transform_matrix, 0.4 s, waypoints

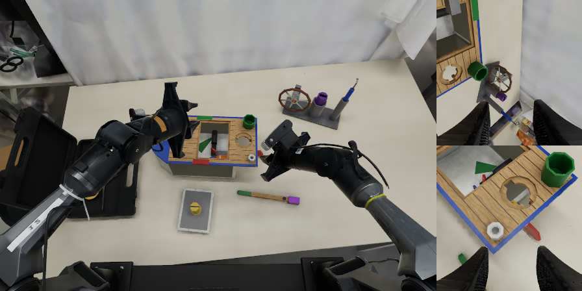R 304 -153 195, 46 39 -80, 68 -73 3, 39. L 354 48 324, 63 -48 -61, 71 3 70, 36. Camera 0 -11 866, 45 0 -90, -3 -100 -1
right matrix: 0.567 0.685 0.458 0.304 0.561 -0.728 0.394 -0.153 0.603 0.033 -0.797 0.195; gripper: 0.039
left matrix: 0.316 0.711 0.628 0.354 0.879 0.031 -0.477 0.048 -0.358 0.703 -0.615 0.324; gripper: 0.036

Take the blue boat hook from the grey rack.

right matrix: 0.722 0.199 0.663 0.395 0.173 -0.979 0.105 -0.289 0.670 0.038 -0.742 0.199; gripper: 0.038
left matrix: 0.318 0.708 0.630 0.355 0.877 0.033 -0.480 0.046 -0.361 0.705 -0.611 0.324
